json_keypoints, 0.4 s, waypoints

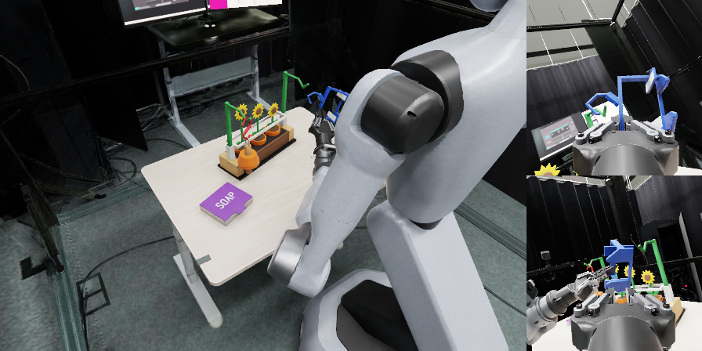R 381 -204 205, 60 80 8, 79 -56 -24, 21. L 456 -88 241, 80 -53 28, -40 -82 -42, 7. Camera -252 611 825, 62 -41 -67, -56 -83 -1
{"right": {"points": [309.4, -299.5, 195.2, 364.8, -192.1, 210.0, 396.9, -215.0, 200.2]}, "left": {"points": [360.6, -24.0, 207.6, 450.8, -99.2, 235.9, 461.6, -77.2, 247.1]}}

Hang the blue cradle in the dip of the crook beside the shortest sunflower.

{"right": {"points": [286.7, -292.0, 216.7, 342.5, -185.5, 197.2, 373.0, -211.9, 185.4]}, "left": {"points": [372.2, -27.0, 222.2, 470.0, -95.0, 239.8, 475.7, -80.6, 252.5]}}
